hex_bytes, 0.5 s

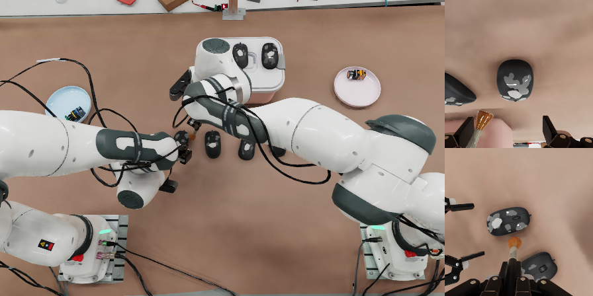R -115 910 399, -23 95 -18, 46 28 85, 14. L -199 966 347, 17 71 68, -97 1 23, 86. Camera 1053, -3 95 32, 100 3 0

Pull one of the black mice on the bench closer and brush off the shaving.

7FF8038038098027FEFF580980B7F9800800800067
